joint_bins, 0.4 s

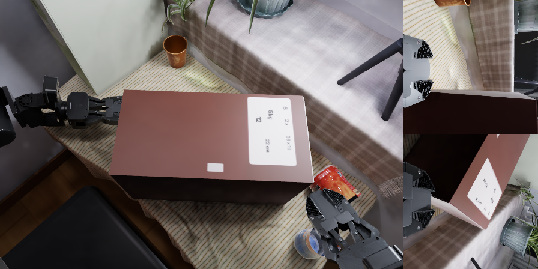R joints 7 -47 2 -90 -15 -14 55, 436 -265 193, 46 78 -43, 89 -37 26, 0. L joints 16 38 -25 -71 28 -40 -23, 347 219 66, 76 -61 -22, -63 -78 -1, 0. Camera 189 -185 768, 30 28 -91, 68 -73 0

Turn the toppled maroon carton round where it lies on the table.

147 130 122 109 124 138 116 0 116 123 126 136 129 132 122 0
